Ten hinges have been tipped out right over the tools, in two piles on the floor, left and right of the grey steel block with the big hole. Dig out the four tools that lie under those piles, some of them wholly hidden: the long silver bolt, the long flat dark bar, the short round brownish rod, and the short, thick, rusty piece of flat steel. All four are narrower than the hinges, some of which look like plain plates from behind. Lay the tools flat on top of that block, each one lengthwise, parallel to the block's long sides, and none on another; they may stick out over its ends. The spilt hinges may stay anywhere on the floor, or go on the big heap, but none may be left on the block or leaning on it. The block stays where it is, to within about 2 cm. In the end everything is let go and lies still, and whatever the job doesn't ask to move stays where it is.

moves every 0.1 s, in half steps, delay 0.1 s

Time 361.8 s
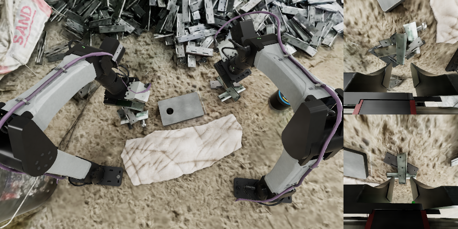C574 R552666330488597522585498553048 L447662312522597490476495403056

R499508492 L494508481491504504500
R499502494 L494508481491504504500
R500496496 L495504483493504503500
R500496496 L496502485493502503500
R500496496 L496500486493502503500
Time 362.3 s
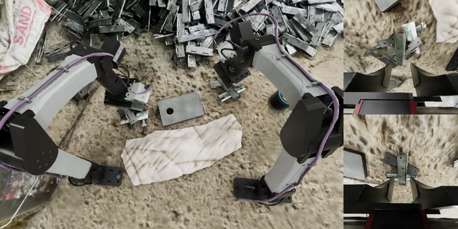C574 R552668330489597520584499554048 L447663311522597488474494404056

R499496498 L497500488494500502500
R499496498 L499498492
R499496498 L500496496
R499496503 L500496500
R499496503 L500498500
